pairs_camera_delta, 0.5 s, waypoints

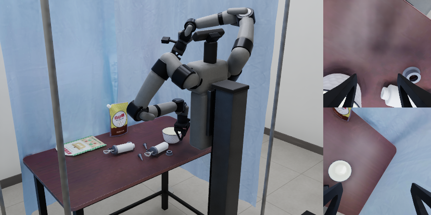R 69 -276 1990, -35 65 68, 28 -62 74, 89. L 116 163 1957, 1 94 35, -34 33 -88, 53. Camera 907, 0 -94 -34

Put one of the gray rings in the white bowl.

L: position x=-73 y=+23 z=-53 rotation rx=-0.2 ry=-0.3 rz=+0.4 grip=+1
